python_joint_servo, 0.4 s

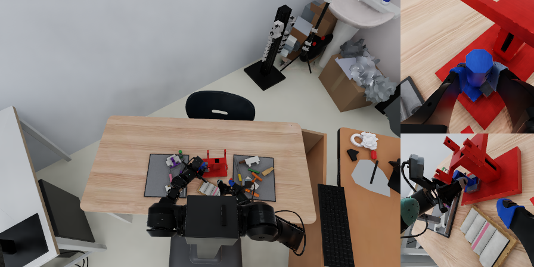R joints -5 45 -51 86 74 18 26, 227 -81 119, 78 57 -25, 21 -62 -76, 94. L joints -11 -13 27 63 -6 -18 -1, 334 34 58, 65 -56 -50, -65 -76 -1, 24. Camera -111 17 1246, 47 2 -88, 2 -100 -2
right.servo_j([-0.084, 0.786, -0.898, 1.502, 1.295, 0.309, 0.462])
right.gripper.move(0.094)
left.servo_j([-0.185, -0.230, 0.467, 1.095, -0.108, -0.315, -0.023])
left.gripper.move(0.024)

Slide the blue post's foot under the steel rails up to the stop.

left.servo_j([-0.196, -0.201, 0.481, 1.085, -0.094, -0.295, -0.007])
left.gripper.move(0.000)
